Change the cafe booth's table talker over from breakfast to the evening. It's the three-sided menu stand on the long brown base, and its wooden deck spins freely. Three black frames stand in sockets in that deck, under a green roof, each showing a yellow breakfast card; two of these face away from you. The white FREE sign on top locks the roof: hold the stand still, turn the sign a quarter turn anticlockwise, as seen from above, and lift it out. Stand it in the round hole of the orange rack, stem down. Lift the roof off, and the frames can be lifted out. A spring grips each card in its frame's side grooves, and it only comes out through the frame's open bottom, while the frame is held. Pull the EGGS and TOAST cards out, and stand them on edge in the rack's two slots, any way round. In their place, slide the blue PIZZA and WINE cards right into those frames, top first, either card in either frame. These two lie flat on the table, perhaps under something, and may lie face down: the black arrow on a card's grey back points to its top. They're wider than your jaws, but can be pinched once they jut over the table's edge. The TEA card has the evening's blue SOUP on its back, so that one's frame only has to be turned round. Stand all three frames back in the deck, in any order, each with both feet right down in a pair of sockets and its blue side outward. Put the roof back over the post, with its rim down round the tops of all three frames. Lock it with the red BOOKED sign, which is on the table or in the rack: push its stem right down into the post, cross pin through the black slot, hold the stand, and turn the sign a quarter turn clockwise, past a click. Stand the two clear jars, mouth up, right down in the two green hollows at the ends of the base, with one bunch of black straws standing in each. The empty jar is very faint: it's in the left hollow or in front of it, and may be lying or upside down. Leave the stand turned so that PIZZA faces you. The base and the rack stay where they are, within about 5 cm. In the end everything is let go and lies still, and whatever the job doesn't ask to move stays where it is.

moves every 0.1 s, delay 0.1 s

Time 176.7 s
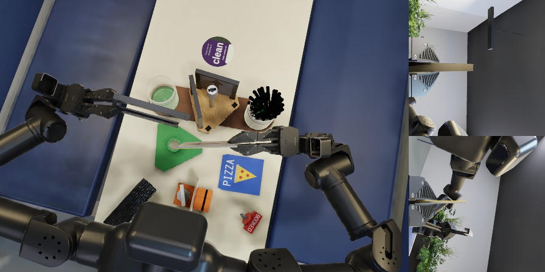C580 R517725281403481488493472596004e605733208 L451707305584450480477500403014e352720257

R494496493510491484497
R495496491509491485497
R496496490509491485497
R496498487508490485497
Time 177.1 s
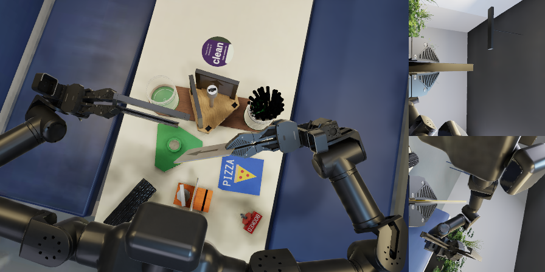C580 R516725278403503475476466591004e606730212 L451707305584450480477500403014e352720257

R497498486507489485497e497497515
R498500484507488485497e497497515
R499499483507488485497
R499502482506488485497
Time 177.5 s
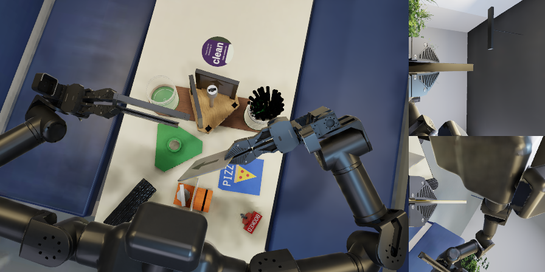C580 R516726270413529460451467581004e605727218 L451707305584450480477500403014e352720257

R499503483506488485497
R498507485506487486497
R497508487506487486497
R496512490506487486497
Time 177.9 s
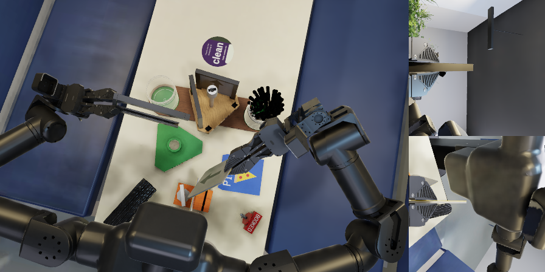C580 R516729264430550449431474568004e603723225 L451707305584450480477500403014e352720257

R495514492507486487497
R494519495507485487497
R494523497508486487497
R491527494510487487497
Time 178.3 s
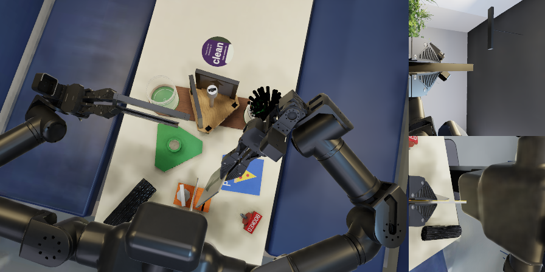C580 R514737261451566443415481550004e600715234 L451707305584450480477500403014e352720257

R489528490511488487497
R486528484511490488497e492486513
R485528481511492489497e494484509
R491520485508494492497
